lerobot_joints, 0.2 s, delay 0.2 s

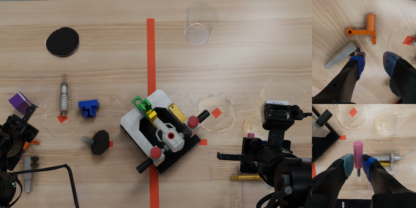R joints -9 13 7 121 18 -6 -84, 253 -187 149, 45 6 -89, -7 -99 -11, 11. L joints -12 -18 -9 78 -26 44 77, 292 268 65, 20 2 -98, 81 -57 15, 24. Camera 129 -4 816, 30 -1 -95, -4 -100 0
{"right_j1.pos": -8.9, "right_j2.pos": 13.5, "right_j3.pos": 6.8, "right_j4.pos": 120.5, "right_j5.pos": 18.1, "right_j6.pos": -6.2, "right_j7.pos": -84.0, "right_grip.pos": 12, "left_j1.pos": -12.4, "left_j2.pos": -17.7, "left_j3.pos": -8.9, "left_j4.pos": 77.5, "left_j5.pos": -26.1, "left_j6.pos": 43.7, "left_j7.pos": 76.7, "left_grip.pos": 25}

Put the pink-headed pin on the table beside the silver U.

{"right_j1.pos": -13.8, "right_j2.pos": 21.7, "right_j3.pos": -3.4, "right_j4.pos": 127.6, "right_j5.pos": 17.0, "right_j6.pos": -3.2, "right_j7.pos": -80.2, "right_grip.pos": 0, "left_j1.pos": -12.4, "left_j2.pos": -17.7, "left_j3.pos": -8.9, "left_j4.pos": 77.5, "left_j5.pos": -26.1, "left_j6.pos": 43.7, "left_j7.pos": 76.7, "left_grip.pos": 25}
